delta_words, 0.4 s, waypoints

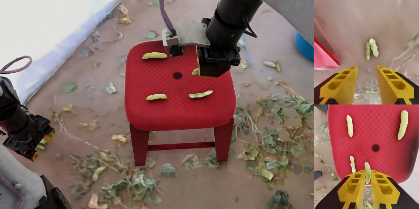R 69 421 356, -25 97 3, -4 -4 100, 11. L -352 651 300, 0 100 0, 44 0 90, 39. Camera 687, -5 84 54, 100 6 0

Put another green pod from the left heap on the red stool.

R left 1 down 2 away 2 tipaway 0 close 3 L open 1
